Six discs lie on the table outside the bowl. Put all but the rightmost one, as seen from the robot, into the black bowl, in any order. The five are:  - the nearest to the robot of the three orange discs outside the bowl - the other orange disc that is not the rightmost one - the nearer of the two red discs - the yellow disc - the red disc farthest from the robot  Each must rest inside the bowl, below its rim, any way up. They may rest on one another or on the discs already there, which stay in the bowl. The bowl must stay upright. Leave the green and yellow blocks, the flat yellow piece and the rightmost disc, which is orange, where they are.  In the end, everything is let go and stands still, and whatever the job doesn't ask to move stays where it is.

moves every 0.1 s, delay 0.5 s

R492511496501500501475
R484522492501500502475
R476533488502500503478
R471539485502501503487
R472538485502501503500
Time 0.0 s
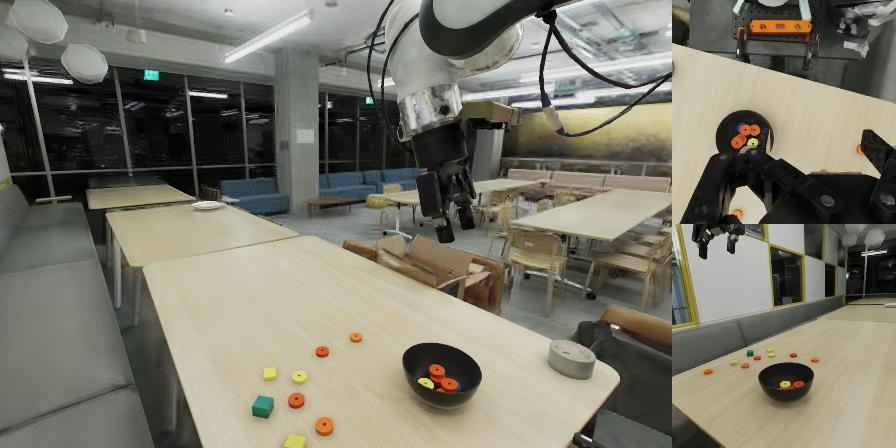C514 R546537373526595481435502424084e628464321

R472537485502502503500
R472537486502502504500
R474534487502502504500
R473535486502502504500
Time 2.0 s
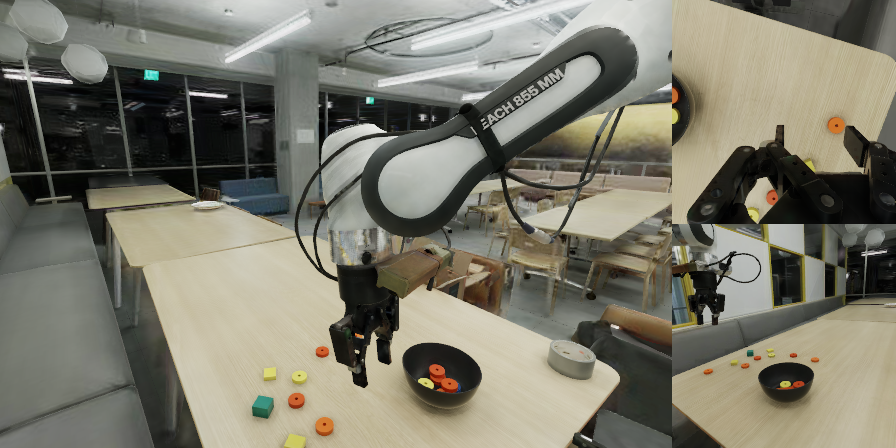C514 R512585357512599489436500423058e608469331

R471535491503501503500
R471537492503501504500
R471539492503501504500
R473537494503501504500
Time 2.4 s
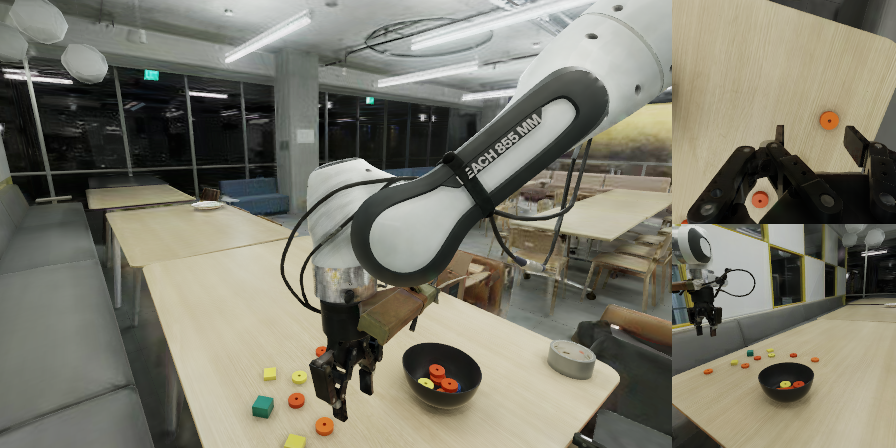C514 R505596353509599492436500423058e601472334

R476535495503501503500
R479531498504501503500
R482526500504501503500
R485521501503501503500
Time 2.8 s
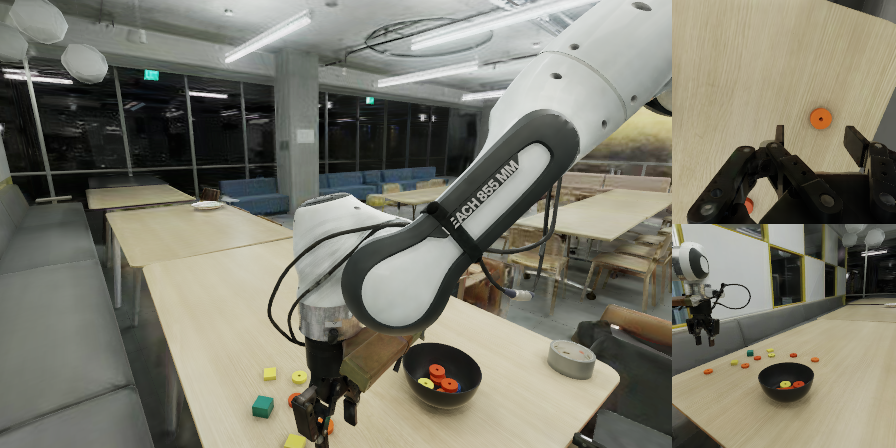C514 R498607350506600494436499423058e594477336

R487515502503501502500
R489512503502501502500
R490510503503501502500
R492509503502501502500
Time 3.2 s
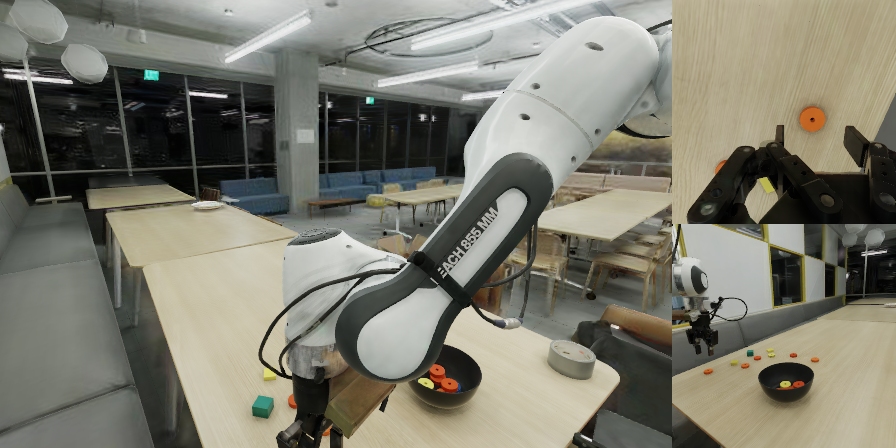C514 R493617347503600496436499423058e587482338

R493510503503500502500
R493510503502500502500
R493510503503501502500
R494508503
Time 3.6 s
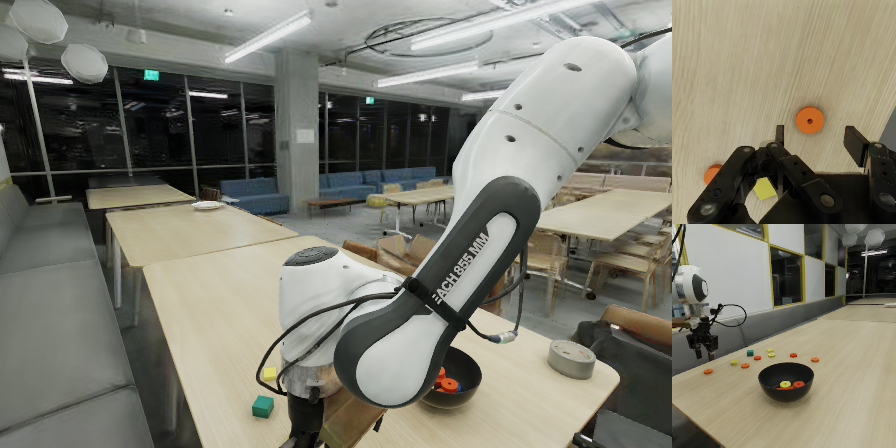C514 R491622347502600497436499423058e584485339

R494505503
R494502503
R494500503
R494500504
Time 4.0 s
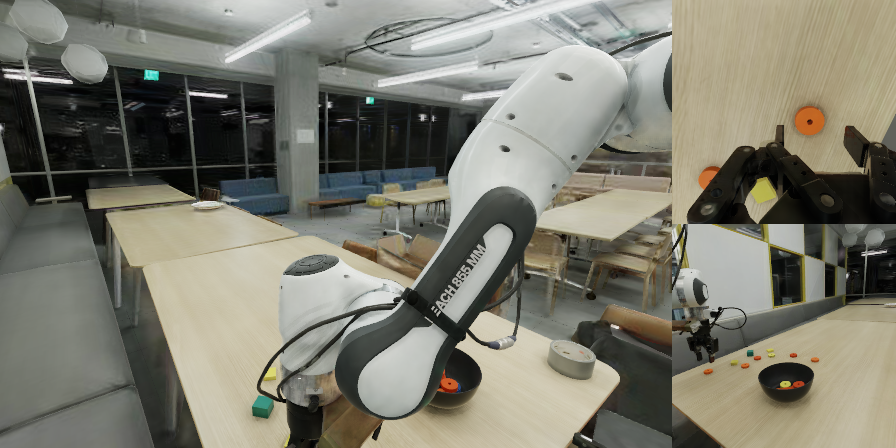C514 R491625347501600498436499423058e582486339

R495500504
R496500503
R497501501
R498501500
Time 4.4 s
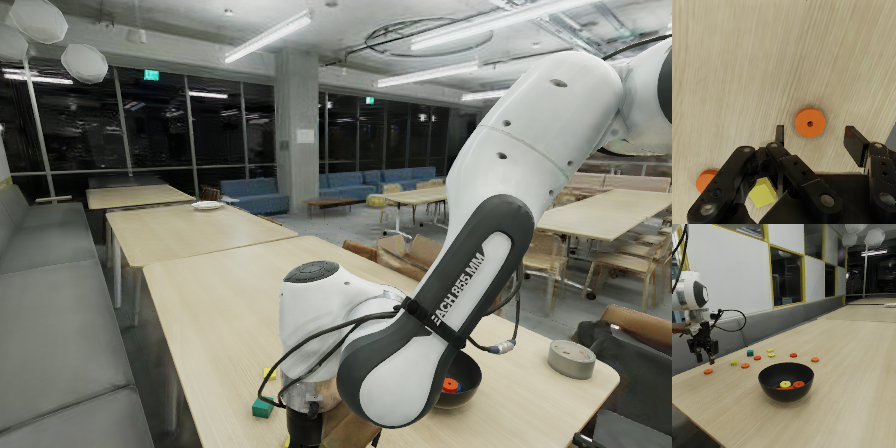C514 R491627347501600498436499423058e582487339

hold
hold
hold
hold
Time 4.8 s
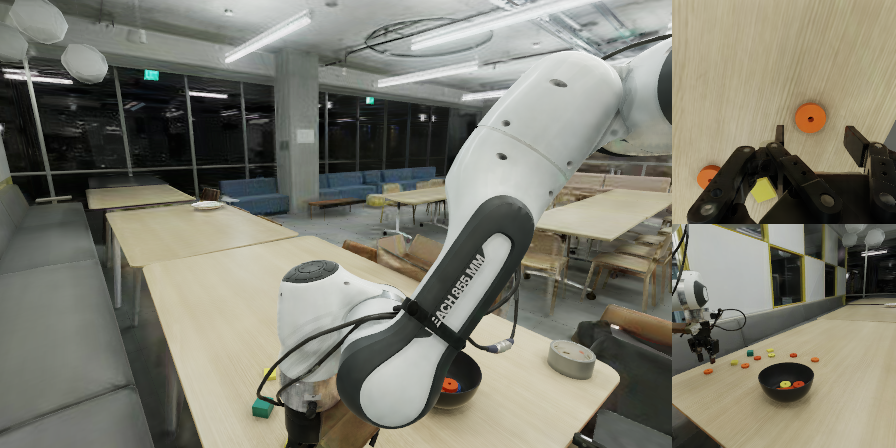C514 R490626347500600500435500424058e581487339

hold
R502513499
R504527497
R504532497
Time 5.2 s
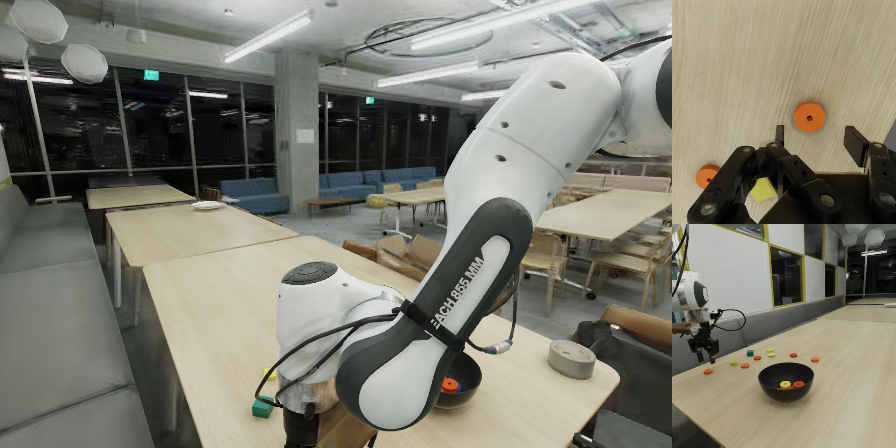C514 R489627347500600500435500424058e581488339

R504531497
R503520498
R501509500
hold
R499497501
R499497500
hold
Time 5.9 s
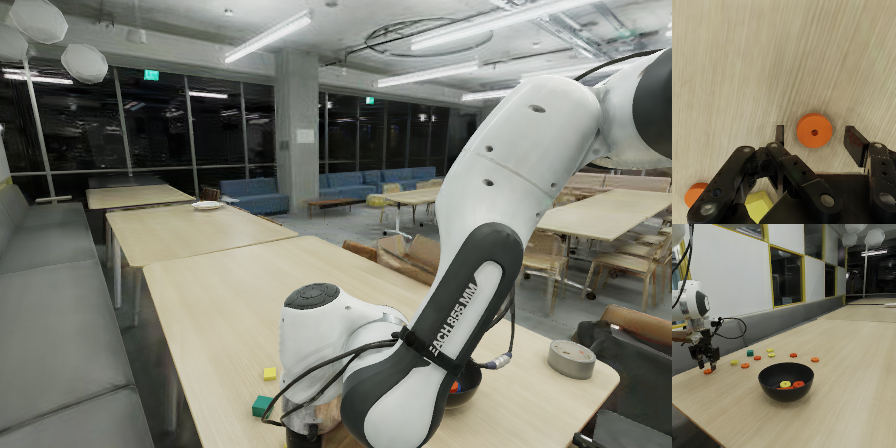C514 R490635347500600500435500424058e578491339

R501497499500500500460
R502497500500499499460
R502495500500500499460
R502494500500500499460
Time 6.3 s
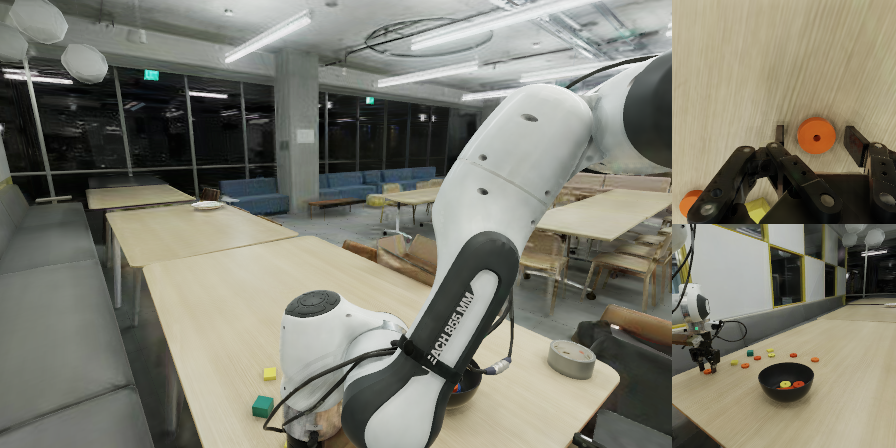C514 R490637347500600500435500424058e577492340

R503493500500500499462
R504493500499500499465
R505479501499499499465
R507465502499499499465
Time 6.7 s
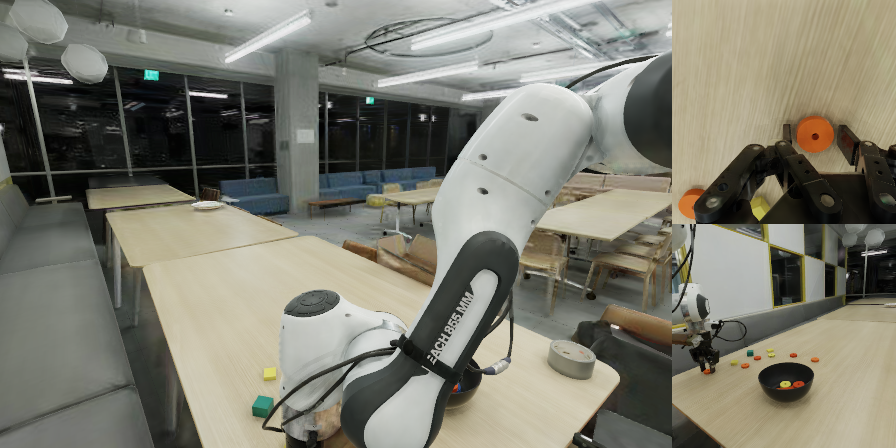C514 R490637347499600500435500424042e577492340

R520456514
R535452525499497498490
R547459532498496497490
R553468533498495497490
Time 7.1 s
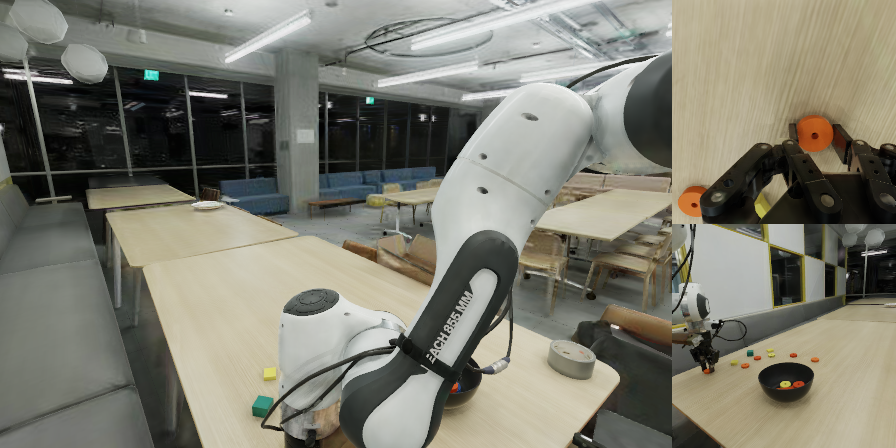C514 R489636347499600500435499424036e577492340

R552476528497494497490
R551482524497494497490
R549484523497494498490
R546485522497494498490
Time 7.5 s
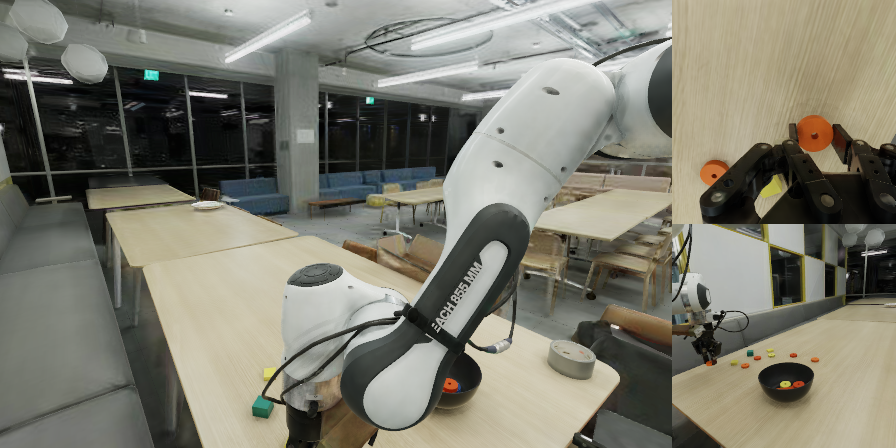C514 R490627352498600502435500424036e582487340

R545486523497494499490
R544486524497494500490
R543486523498494500490
R542486524498493500490
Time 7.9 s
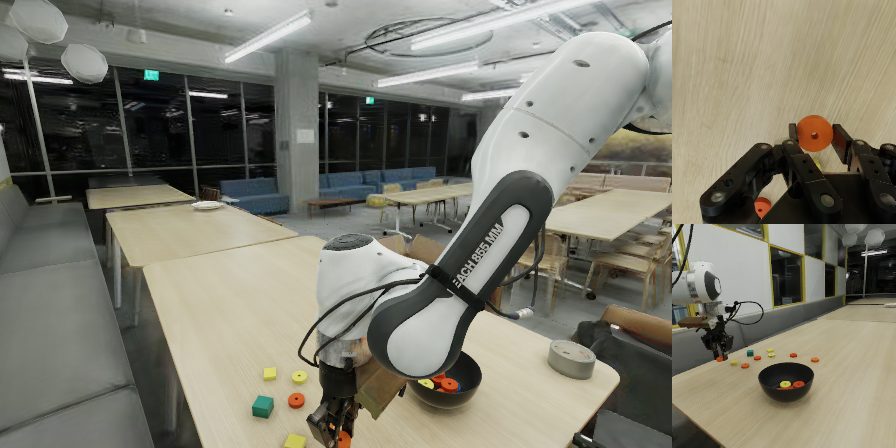C514 R502621364499600502438501422036e591480341

R542486525498493501490
R541487524498494501490
R541487526498494501490
R541488527498494501490
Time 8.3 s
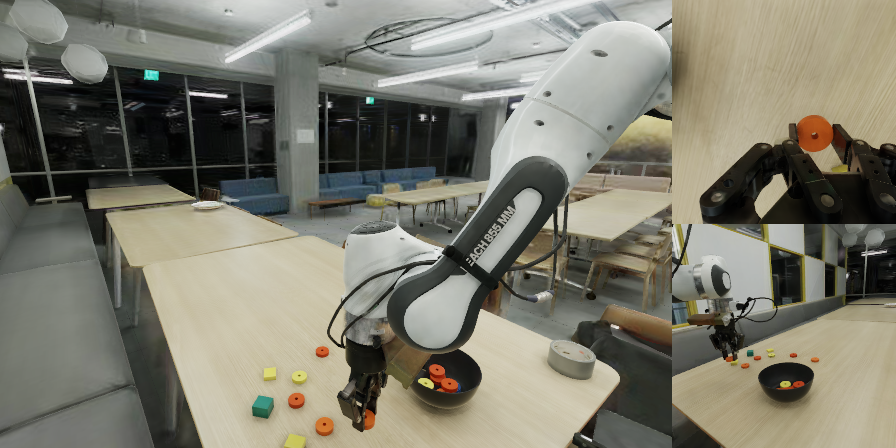C514 R513618373500600501441501419036e597477342

R540488526499494501490
R541488527499494501490
R541488526499494501490
R539489525498494501490
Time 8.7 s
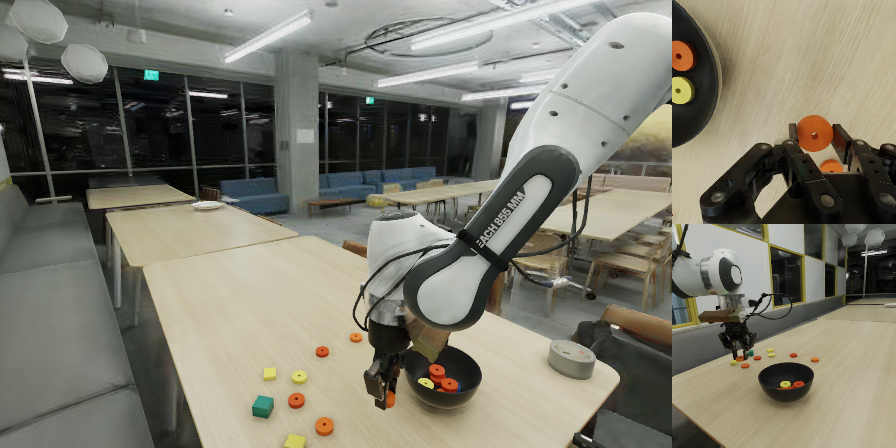C514 R523616382501600501445501417036e603474342

R540490526498494501490
R541491526498494501490
R540492525498494501490
R537495522498494501490
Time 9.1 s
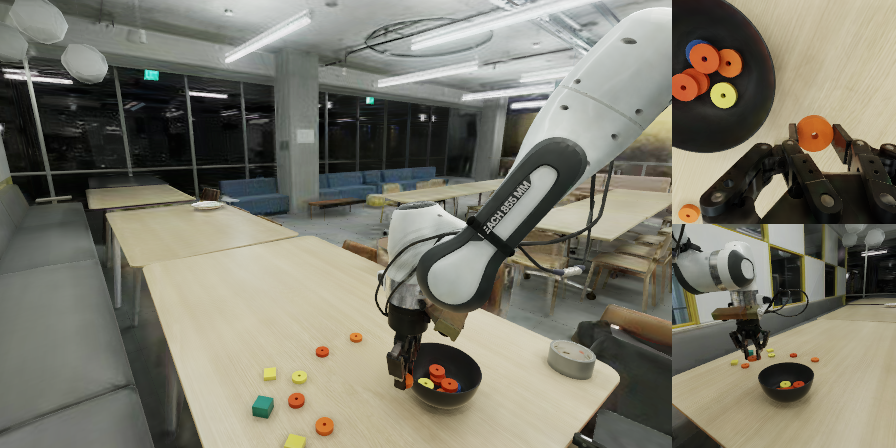C514 R533614391501600501448501414036e608472342

R532498517498494501490
R526499512498495501490
R521500508498495501490
R516499505498496501490
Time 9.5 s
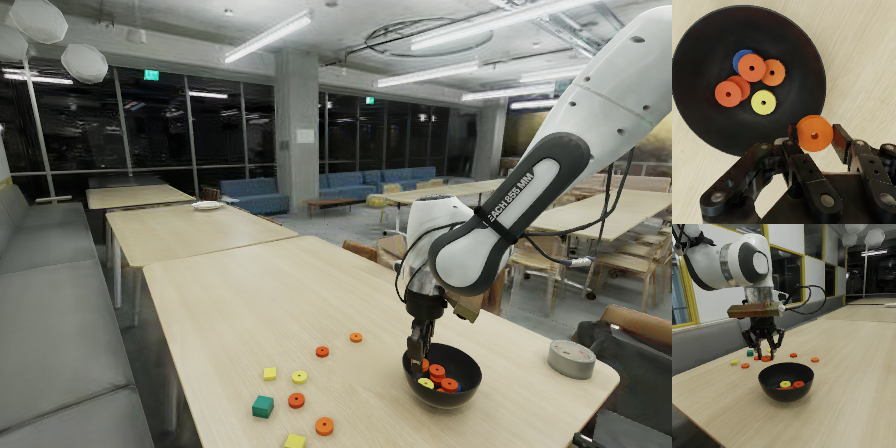C514 R544612401501600501452501412036e612470342

R513502502498497501490
R511504501498497501490
R510507500498497501490
R509508500499497502490
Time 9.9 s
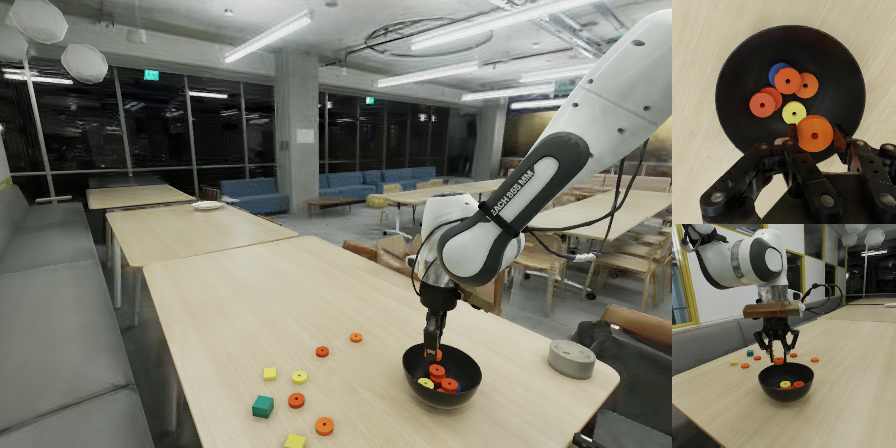C514 R551612408501600501455501411036e614470343

R508510501499497502490
R507511502499497502490
R506509501499497501490
R505507501499498501490
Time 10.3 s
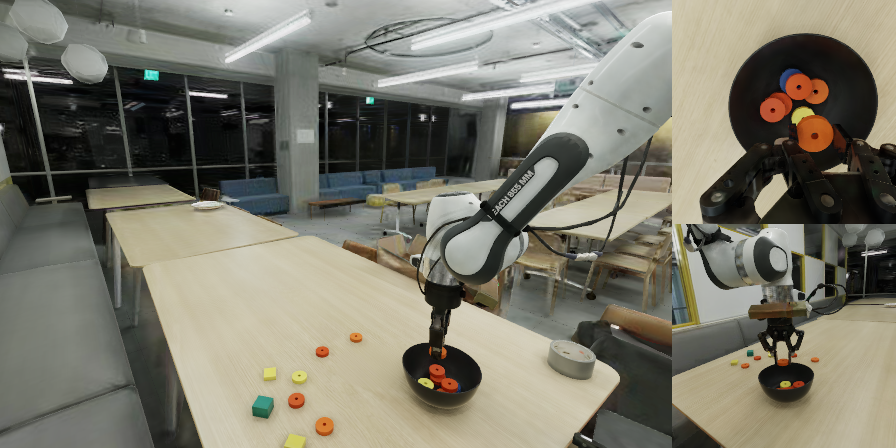C514 R555612410501600501457501410036e615470344

R504505500499498501490
R503503500499498502490
R503502501499498502490
R503502500499498502490
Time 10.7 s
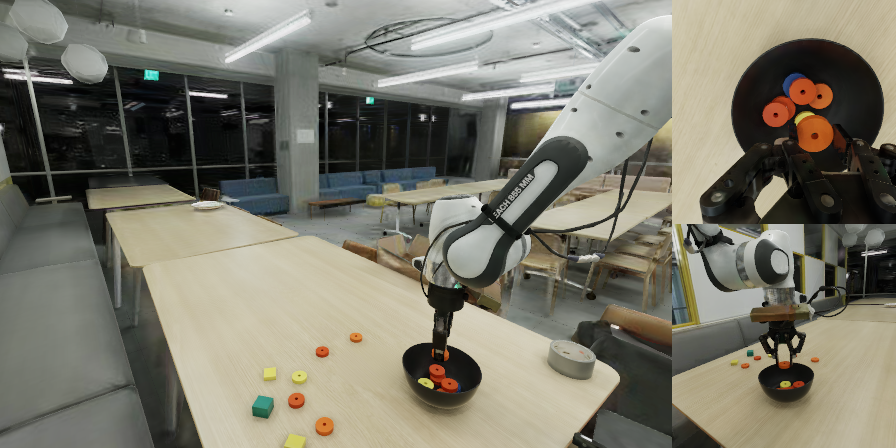C514 R557614411501600500458501409036e615470345

R503503500
R501502498
R499501497
R498500497
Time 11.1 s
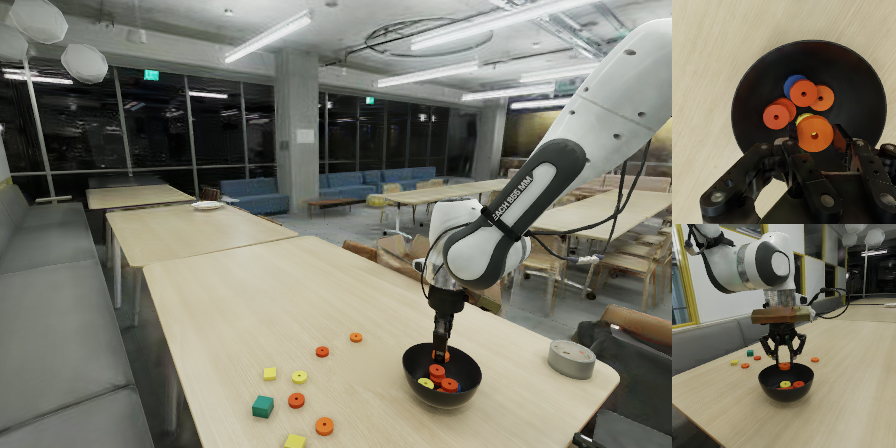C514 R557615411501600500458501409036e614471345

R498500498
hold
hold
hold
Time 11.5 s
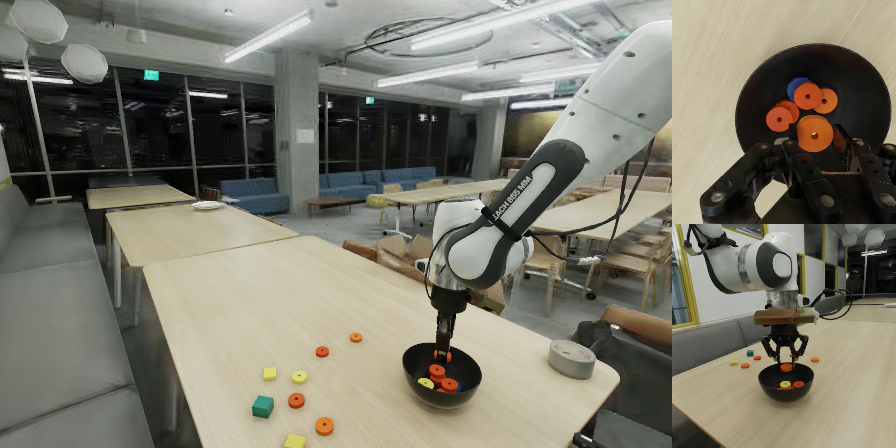C514 R558615412500600500459500409036e615471346

hold
hold
hold
R500514501
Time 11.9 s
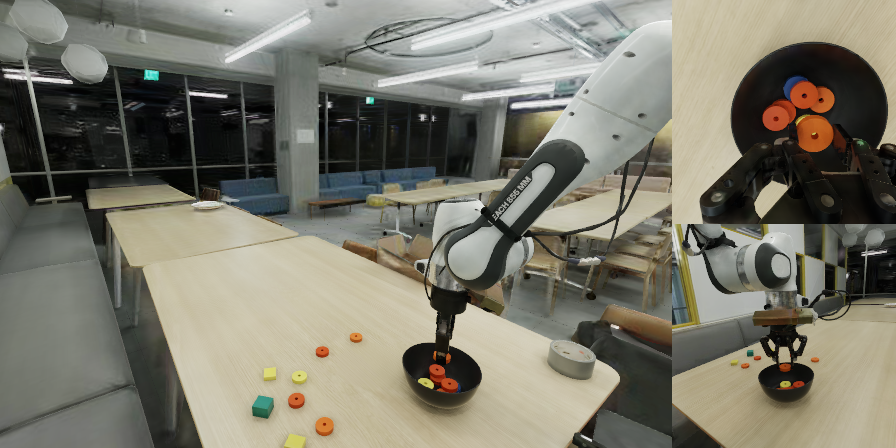C514 R558616411500600499459499409036e615471346

R501529501501500500490
R501529501
R502535501
R501536503
R501531505
R501527505
R501518506502500499514
R499511507502500499512
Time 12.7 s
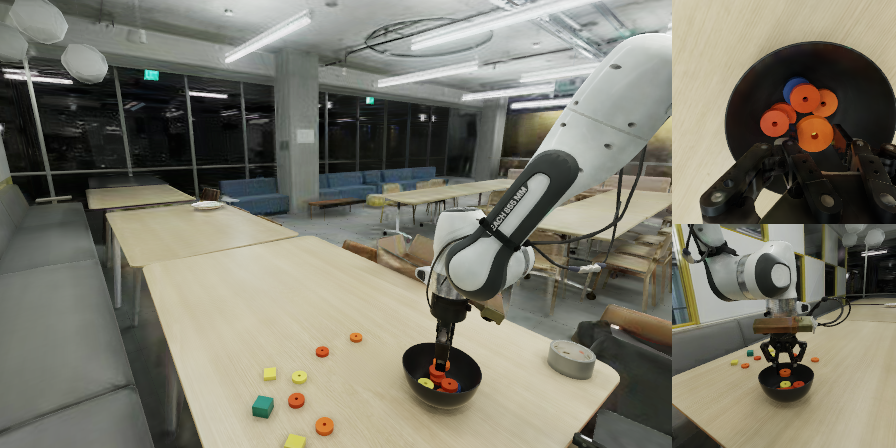C514 R557621410498600500459499409036e613473349

R502502504501500498512
R505498500500500497506
R504484500
R504470500
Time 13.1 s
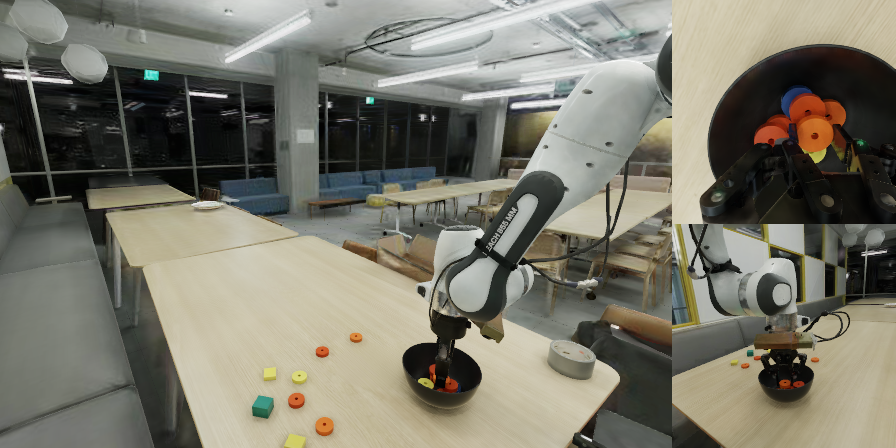C514 R558630410498600499460498409036e609476354

R496454497
R489441492500498497500
R476446486499497497511
R467456480499497498511
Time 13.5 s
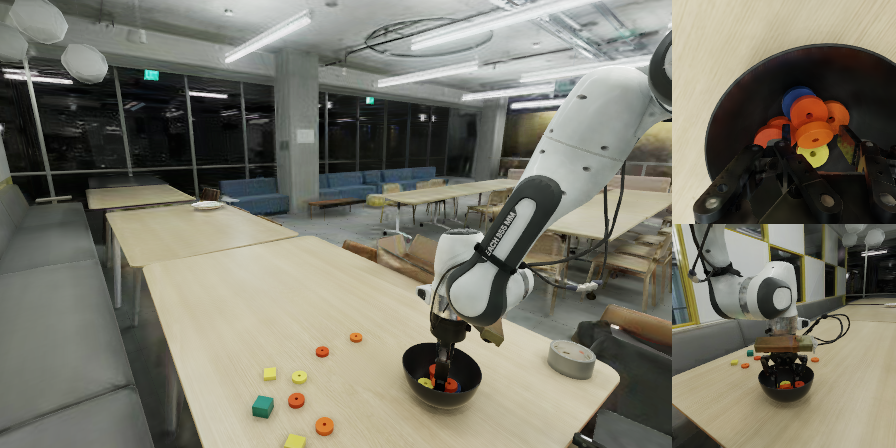C514 R558631410498600500460499408048e609477355

R468470480499498498508
R465484478499498497500
R463493479498498497500
R465497482498498497500
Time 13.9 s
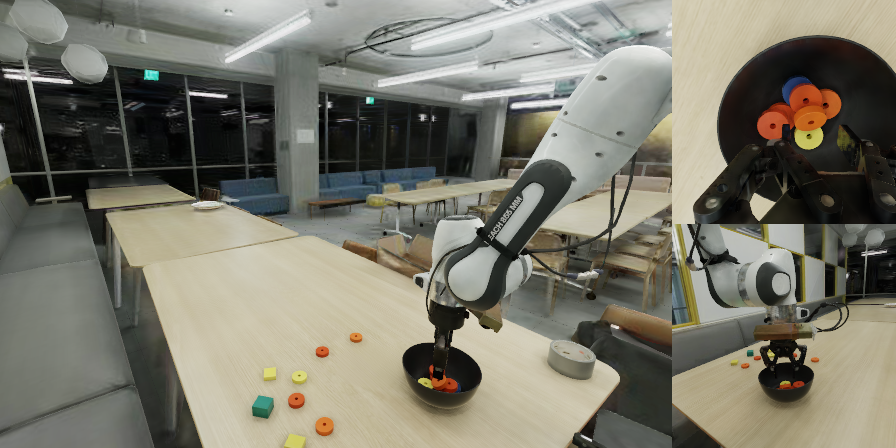C514 R556622410498600500462500408049e612474350

R462502484499498497500
R460506485499498496500
R463508487499498496500
R461510486499498496500
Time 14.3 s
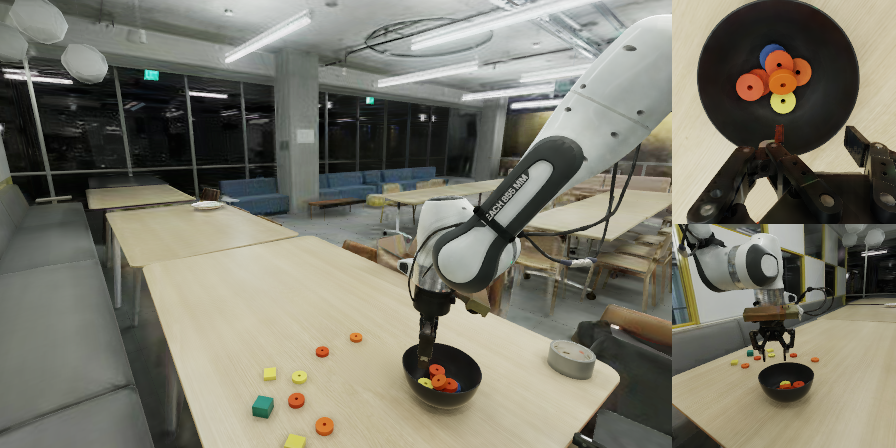C514 R545613405497600501466500406059e612471345

R460511486500498496500
R463511488500498495500
R461512487500497495500
R459512487500497496500
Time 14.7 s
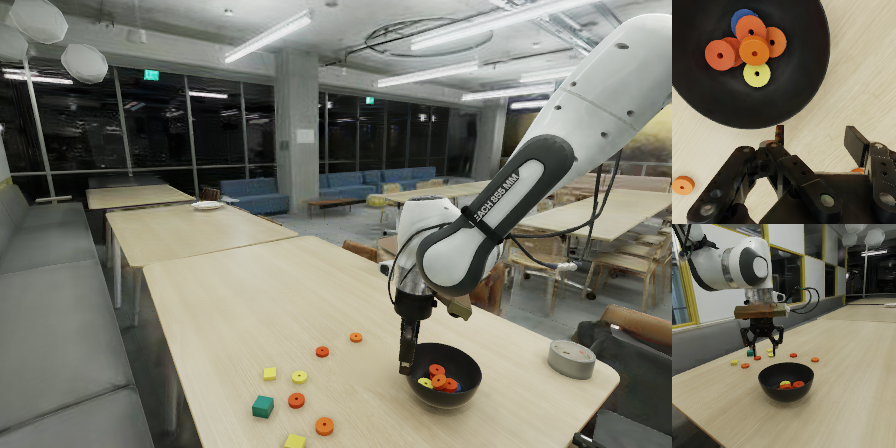C514 R533613400496600500470499405059e609472345

R462511489501498496500
R461513489501498496500
R461514489501497495500
R463513490501498495500
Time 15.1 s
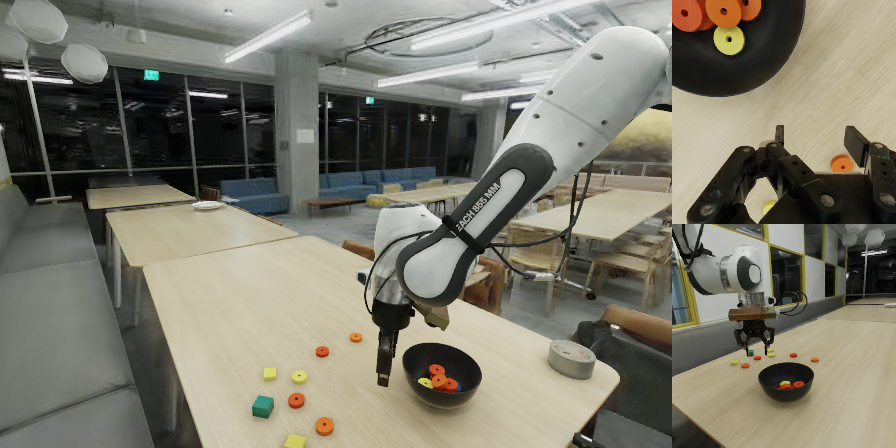C514 R522615395496600499474498403059e603476347

R467514491501498495500
R472513493501498496500
R477512496501498496500
R481511497502499496500
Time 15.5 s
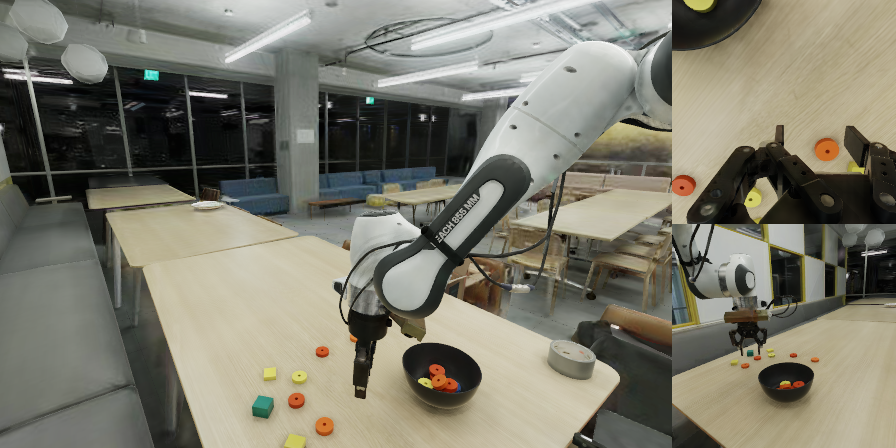C514 R510618390496600499478498402059e596480350

R486508499502500495500
R490508500502500495500
R492507500502500495500
R494508501502500496500
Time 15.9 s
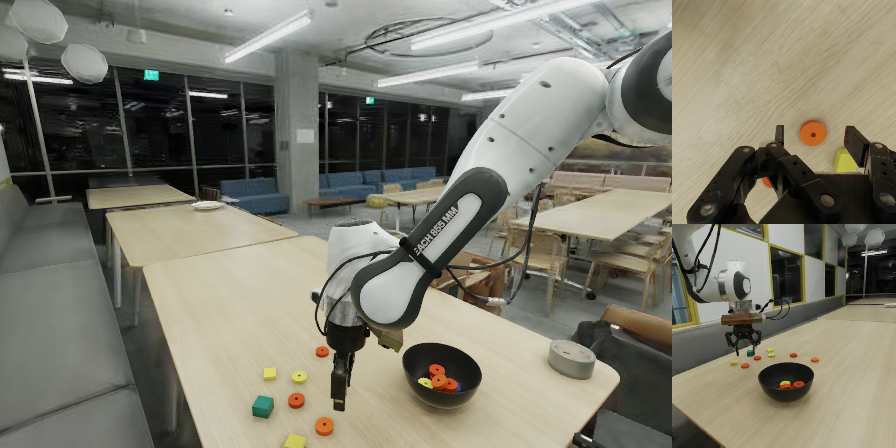C514 R501622387496600498482497402059e590485351

R494509501502500496500
R494509501502500496500
R495508501502500496500
R496506501503500496500
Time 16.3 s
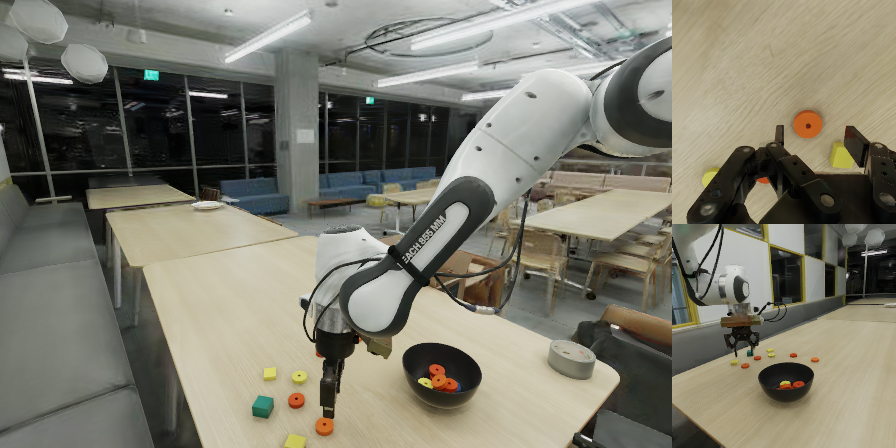C514 R496624385496600498484497401059e587488352

R498504502503500496500
R499502502503501496500
R499501503503501496500
R500501503503501496500
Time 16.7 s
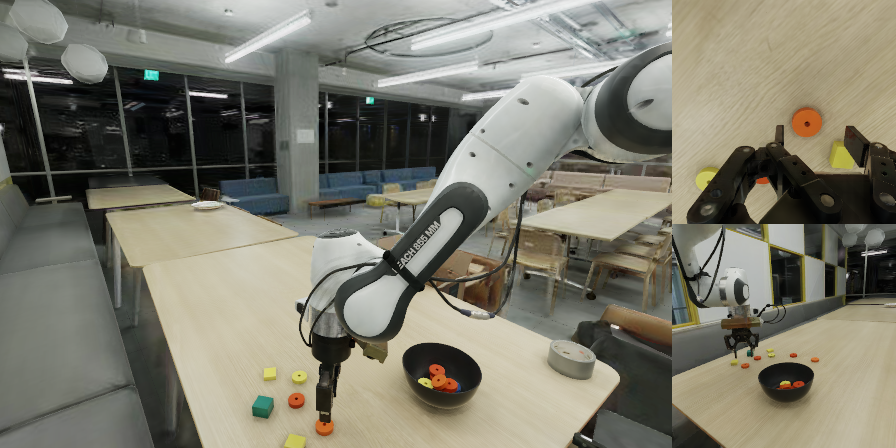C514 R495626385497600497485497401059e586490353

R500501503502501497500
R500501502
R501501502
R501501502
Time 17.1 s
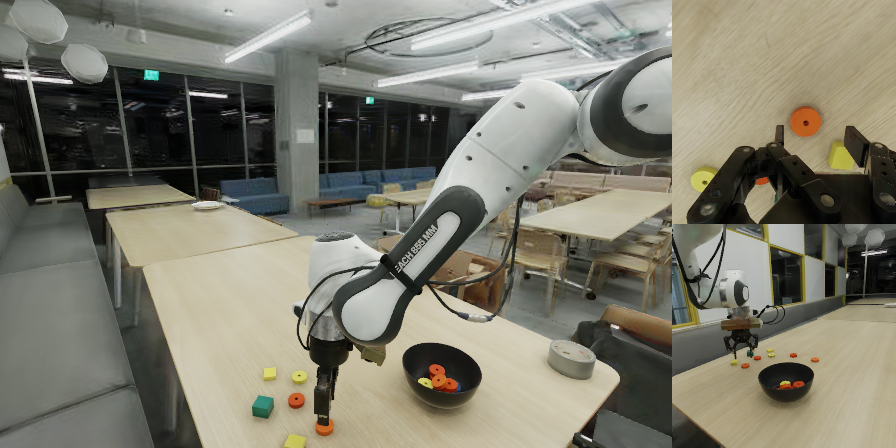C514 R494627384497600497486497401059e585491353

hold
hold
hold
hold
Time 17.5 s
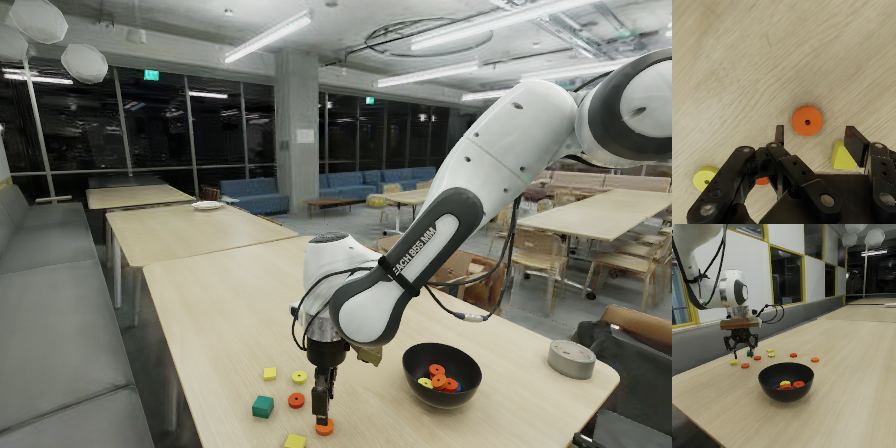C514 R493627385500600499485499401059e584491353

hold
R500511499
R500524499
R500528499
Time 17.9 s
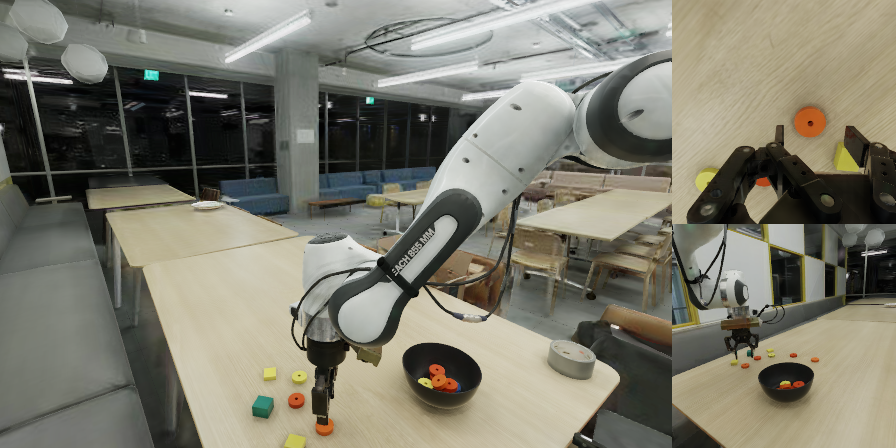C514 R494628385500600500484500401059e583492353

R497529500
R494520502
R493511502
R493504503
R494500502
R494499502
R495500502
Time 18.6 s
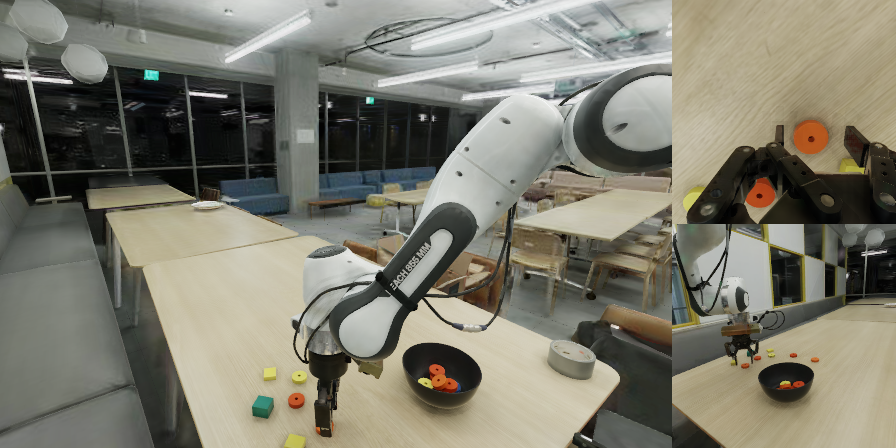C514 R495634385502600499485499401059e582495354

R497499501501500502460
R499499501501500501460
R500498500500500500460
R501497499500500500460
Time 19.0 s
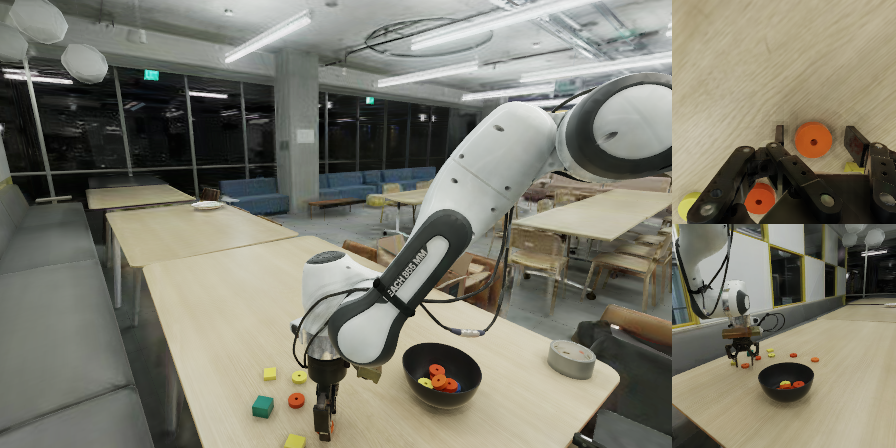C514 R495636385502600499485499401059e580496355

R501496499500500500462
R501495499500500500465
R502480500500500500465
R504466501500500500465
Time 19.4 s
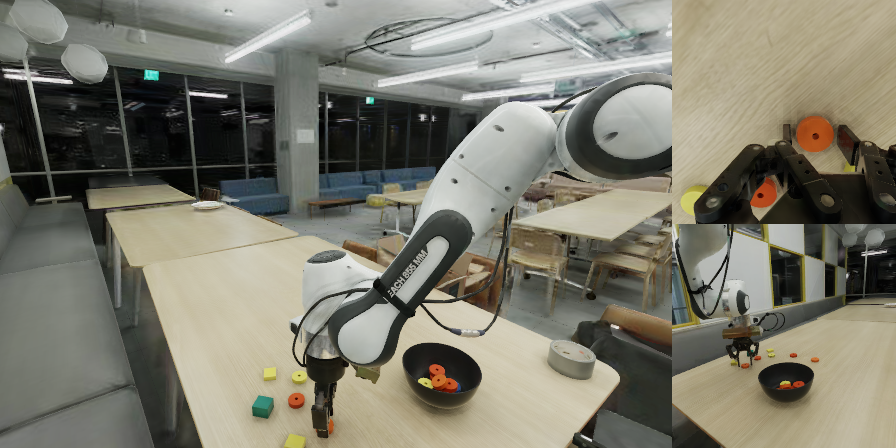C514 R494636385501600499485500401042e580496355

R520455509500501500490
R537450515
R552456518498503498490
R560465517497503498490
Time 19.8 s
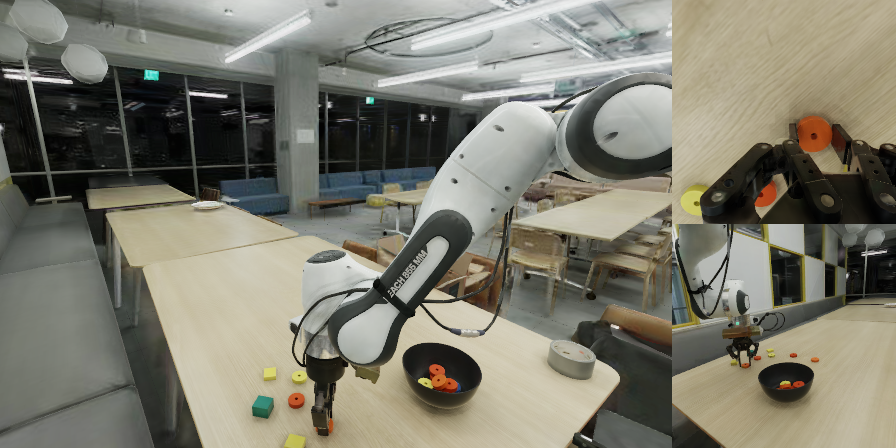C514 R493635385500600500485500401035e581496355

R559473512496502498490
R557479509496501498490
R555482508496501499490
R552483508497501499490
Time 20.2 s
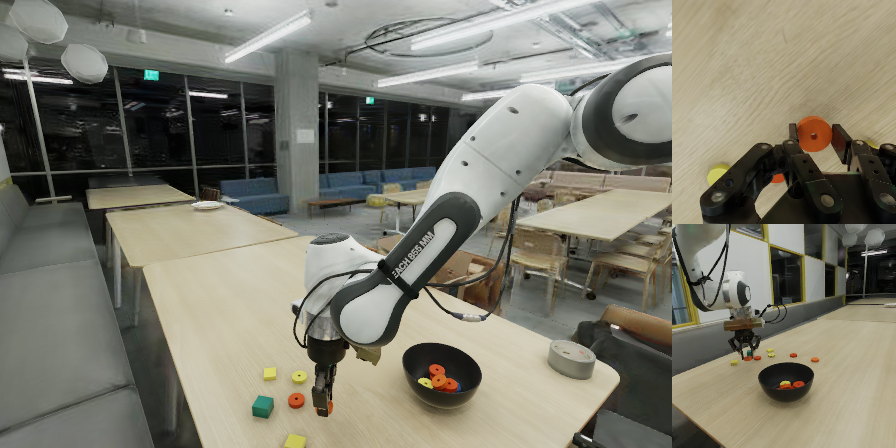C514 R493628389499600502484502401035e583492353

R552483510
R552484511498501500490
R551485512498501501490
R551486513498502501490
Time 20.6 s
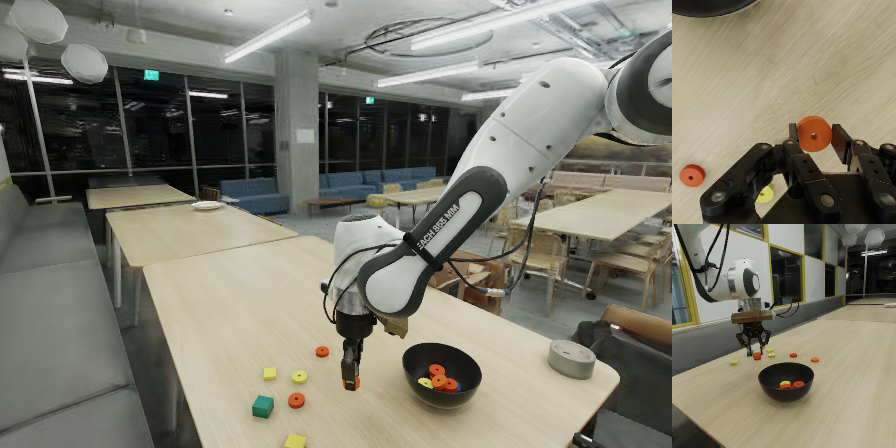C514 R509620398500600502479502402035e593484353

R551486514498502502490
R548487513
R545489511498501502490
R539491508
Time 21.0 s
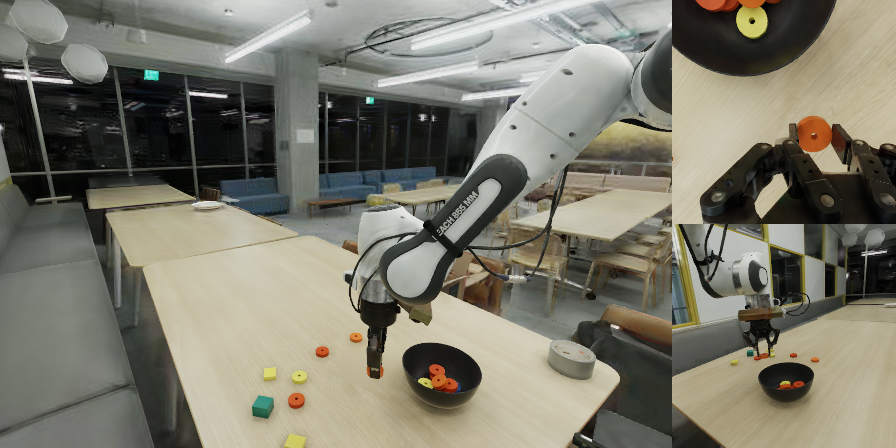C514 R522617403502600501476502403035e600479352

R533493505499500502490
R527494503
R522495500499500502490
R518497498
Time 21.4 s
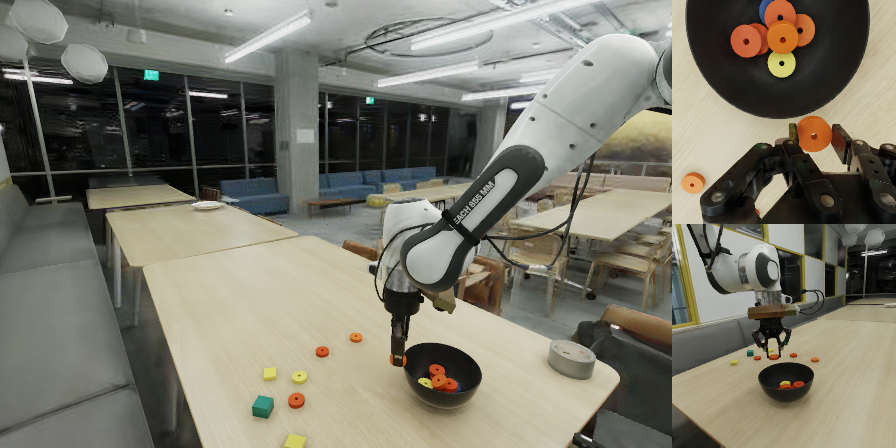C514 R533615409502600500472501404035e605476351

R516498498
R514499498
R514500498499500502490
R514500498
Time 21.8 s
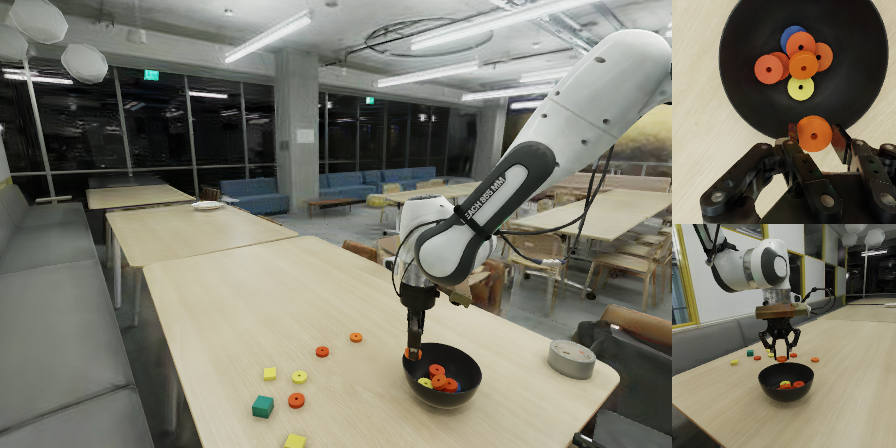C514 R543614413502600500470501405035e609474350

R513500498
R511499497
R509498497
R507497496
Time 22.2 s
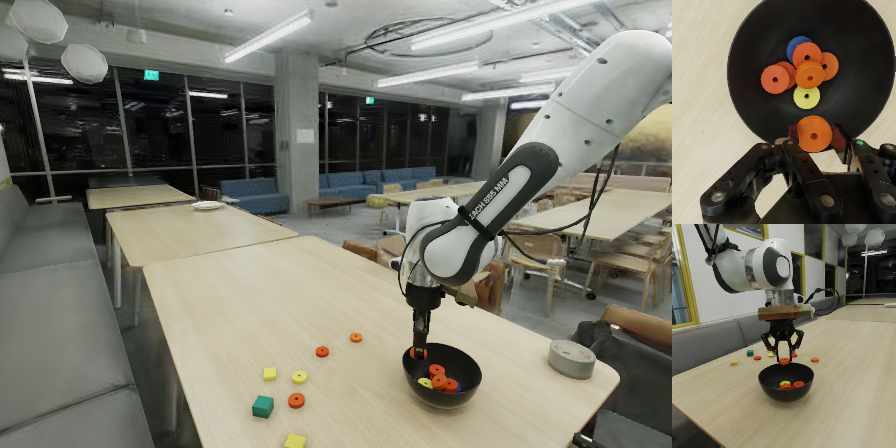C514 R546615414502600500469501405035e610474350

R506497495
R506497495
R506497495
R505497496
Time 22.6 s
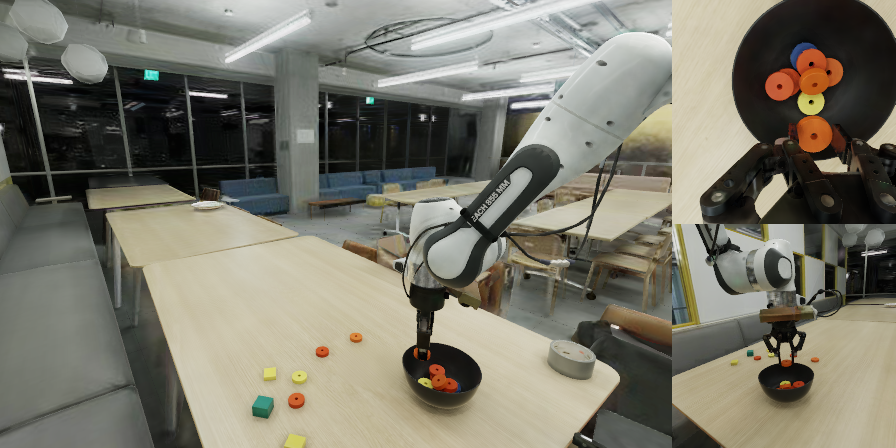C514 R548616415502600500468501405035e610474350

R504496496
R501496497
R499498497
R499499498
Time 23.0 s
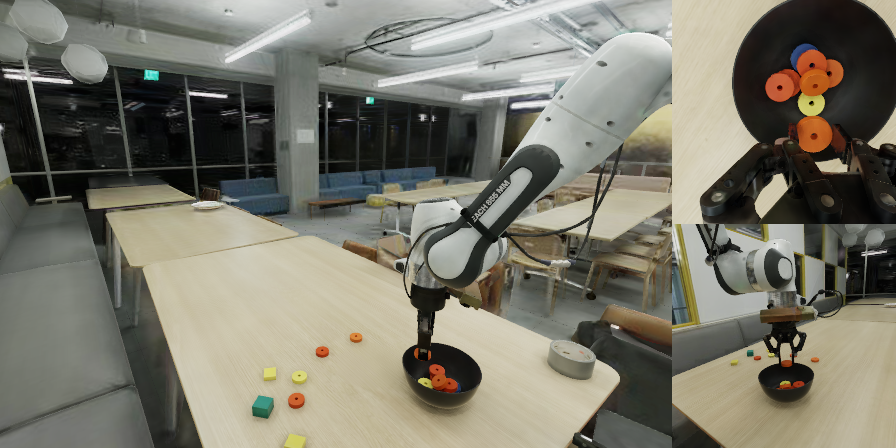C514 R549616415501600500468501405035e610474350

hold
hold
R499501501
R499501501
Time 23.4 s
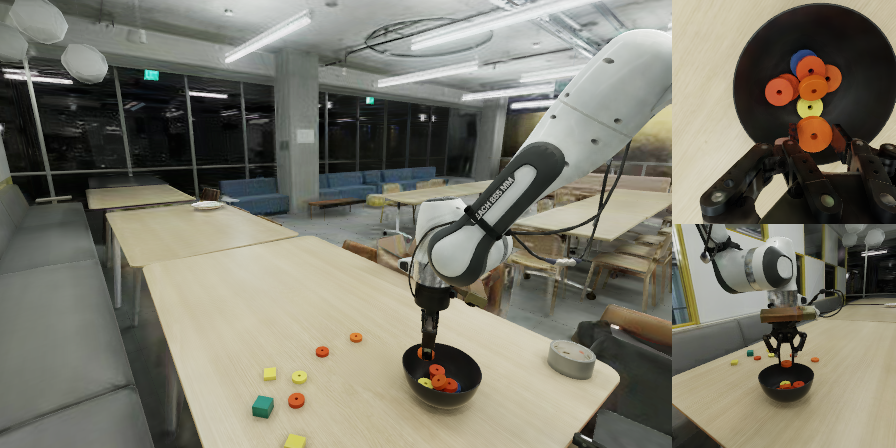C514 R550615414500600500469500405035e612473349

R499501501
R499501501
R499501501
R499501501
R499501501
R499501501
R499501501
R499501501
R499501501
R499501501
R505515500
R510528498501501501490
R512538497
R513542497
R510535498
R507526501
